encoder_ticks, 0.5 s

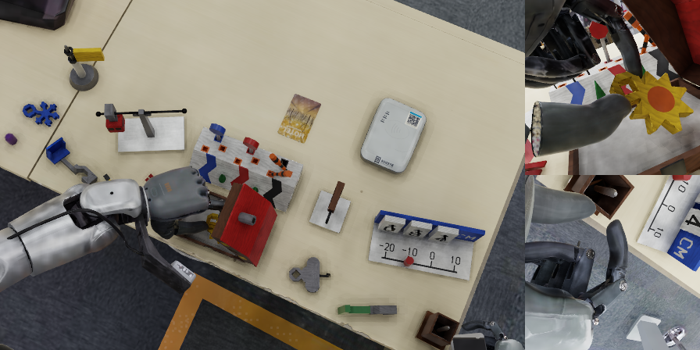R joints 5 -35 29 -101 9 -17 12, 343 -248 109, 9 76 -65, 98 4 18, 13, tips -39 153 33, -10 163 83, -19 121 31, -40 123 35, -59 115 34. L joints -10 33 -39 -83 -47 6 -20, 327 189 59, 18 -36 -91, -73 58 -37, 22, tips 45 -120 84, 40 -149 119, 16 -111 61, -1 -116 67, -23 -112 66. Camera 140 -5 1228, 25 13 -96, 47 -88 0
2101,1649,2378,899,2156,1857,2185,13,-39,153,33,-10,163,83,-19,121,31,-40,123,35,-59,115,34,1933,2423,1599,1104,1516,2112,1823,22,45,-120,84,40,-149,119,16,-111,61,-1,-116,67,-23,-112,66

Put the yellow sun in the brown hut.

2101,1649,2378,899,2156,1857,2185,15,-39,153,33,-10,163,83,-19,121,31,-40,123,35,-59,115,34,1927,2405,1592,1150,1507,2138,1803,5,45,-120,85,40,-149,119,16,-111,61,-1,-116,67,-23,-112,66
